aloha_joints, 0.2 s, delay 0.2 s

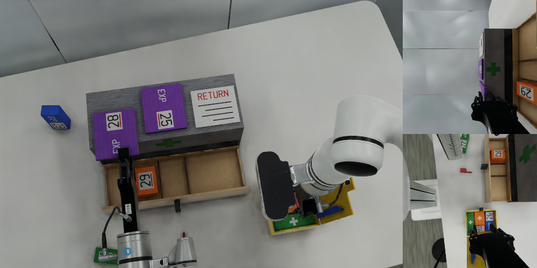R joints 52 82 -138 -96 69 80 -22, 287 -173 87, 0 2 -100, 100 -6 0, 46. L joints 2 -129 143 52 119 -59 -52, 416 122 130, 100 -7 0, 0 0 -100, 25. Camera 164 37 900, 33 -7 -94, -22 -98 0
[0.030, -2.244, 2.504, 0.910, 2.085, -1.035, -0.914, 0.41, 0.912, 1.435, -2.408, -1.669, 1.204, 1.395, -0.382, 0.74]

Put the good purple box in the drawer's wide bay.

[-0.028, -2.238, 2.519, 0.884, 2.018, -1.050, -0.908, 0.41, 0.912, 1.435, -2.408, -1.669, 1.204, 1.395, -0.382, 0.73]
